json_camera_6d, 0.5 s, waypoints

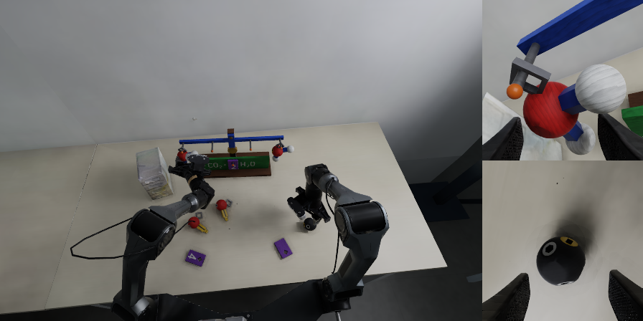R 257 206 957, 9 74 67, -46 -56 68, 63. L -220 1 1015, -43 -54 72, 82 9 56, 59. Camera 983, -3 -56 -83
{"right": {"position": [0.257, 0.206, 0.957], "rotation": [-0.883, 0.368, -0.292, -0.461, -0.564, 0.685], "gripper": 0.063}, "left": {"position": [-0.220, 0.001, 1.015], "rotation": [0.369, -0.838, -0.403, 0.823, 0.093, 0.561], "gripper": 0.059}}

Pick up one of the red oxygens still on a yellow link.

{"right": {"position": [0.183, 0.158, 0.984], "rotation": [-0.597, 0.743, -0.303, -0.750, -0.382, 0.540], "gripper": 0.064}, "left": {"position": [-0.241, 0.026, 0.929], "rotation": [0.352, -0.836, -0.421, 0.834, 0.076, 0.547], "gripper": 0.060}}
